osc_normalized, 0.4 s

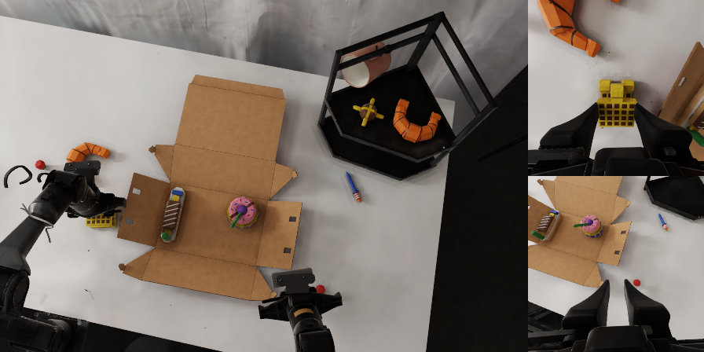R 208 -213 162, 47 18 -86, 36 -93 0, 25. L 299 282 49, -1 0 -100, 25 -97 0, 59. Camera 122 -165 1272, 27 6 -96, 21 -98 0

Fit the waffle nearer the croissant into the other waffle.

[0.000, 0.000, 0.000, 0.000, 0.000, 0.000, 0.48, 0.006, -0.002, -0.074, 0.000, 0.000, 0.000, 0.63]
